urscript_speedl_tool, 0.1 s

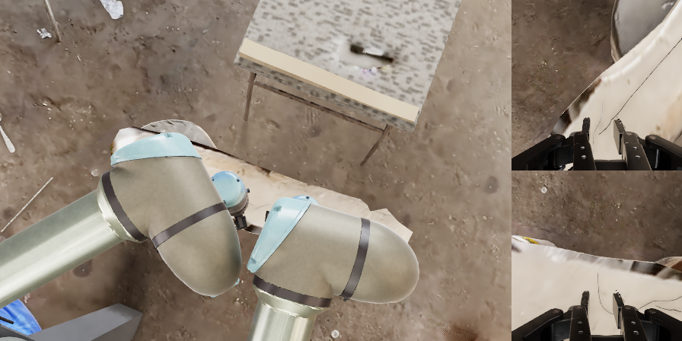R 88 1455 89, -4 100 0, -99 -4 13, 29. L -47 1456 129, 5 100 -2, -30 4 95, 30. Camera 1922, 0 99 15, 100 0 0

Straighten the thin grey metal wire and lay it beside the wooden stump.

speedl(in_tool([0.001, -0.001, 0.038, -0.01, 0.03, -0.04]), a=5) # right
rq_move(167) # right
speedl(in_tool([0.001, 0.001, 0.037, 0.00, 0.00, 0.00]), a=5) # left
rq_move(169) # left
